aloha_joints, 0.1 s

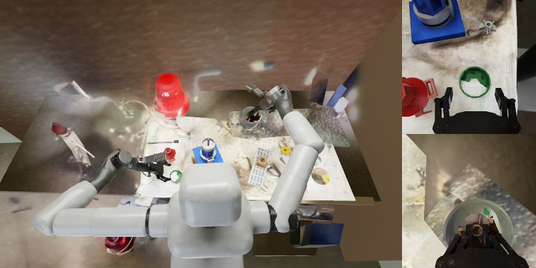R joints 101 31 -126 -44 77 40 45, 633 -282 117, 31 26 -92, 65 -76 0, 18. L joints -88 88 111 -117 -43 7 -52, 289 190 81, 4 -71 -70, -100 -7 0, 72. Camera -124 25 1135, 52 -1 -86, -3 -100 -1
[-1.529, 1.540, 1.942, -2.043, -0.758, 0.114, -0.901, 0.99, 1.766, 0.544, -2.198, -0.771, 1.337, 0.700, 0.778, 0.25]

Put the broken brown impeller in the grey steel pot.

[-1.529, 1.540, 1.942, -2.043, -0.758, 0.114, -0.901, 1.00, 1.757, 0.541, -2.195, -0.766, 1.341, 0.693, 0.773, 0.00]
